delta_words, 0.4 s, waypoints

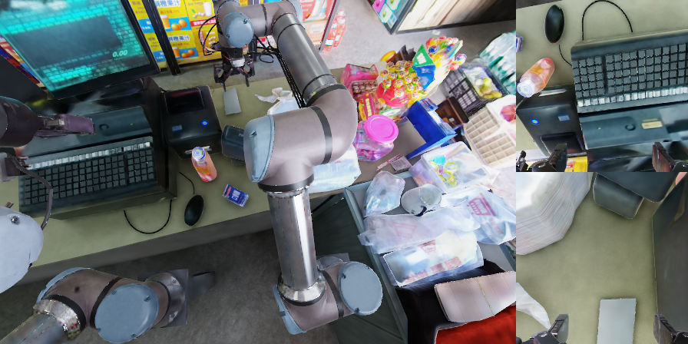R -63 669 635, 5 98 -17, -96 0 -30, 87. L -376 399 253, -4 89 46, -100 0 -8, 88. Camera 812, 3 92 38, 100 -4 0

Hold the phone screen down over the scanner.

R right 11 down 23 away 31 cw 4 open 1 L open 1
